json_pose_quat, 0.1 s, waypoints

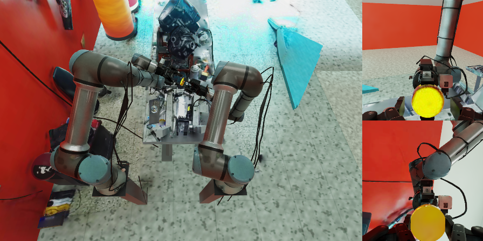R 618 -75 230, 25 90 36, -10 -35 93, 54. L 626 -53 240, -25 -90 -36, -96 27 0, 71. Camera -189 -34 1203, 47 -2 -88, -1 -100 2
{"right": {"position": [0.618, -0.075, 0.230], "rotation": [0.112, 0.078, 0.559, 0.818], "gripper": 0.054}, "left": {"position": [0.626, -0.053, 0.240], "rotation": [0.453, 0.497, -0.656, 0.343], "gripper": 0.071}}

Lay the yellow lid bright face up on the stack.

{"right": {"rotation": [0.110, 0.078, 0.558, 0.819], "gripper": 0.013}, "left": {"position": [0.623, -0.060, 0.237], "rotation": [0.448, 0.500, -0.658, 0.342], "gripper": 0.072}}
